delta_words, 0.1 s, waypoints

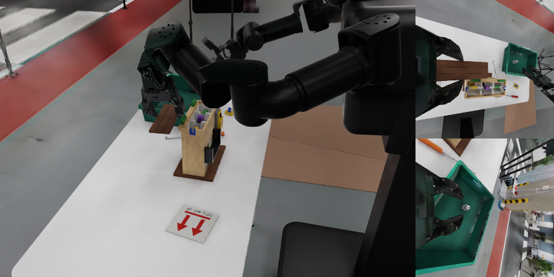R -74 729 1541, -75 64 -14, -18 0 98, 50. L -127 599 1065, 6 90 42, 99 0 -15, 62. Camera 837, 0 54 84, 100 0 0

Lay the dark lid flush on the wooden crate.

R ccw 1 open 1 L right 66 up 14 away 43 tipaway 1 close 10
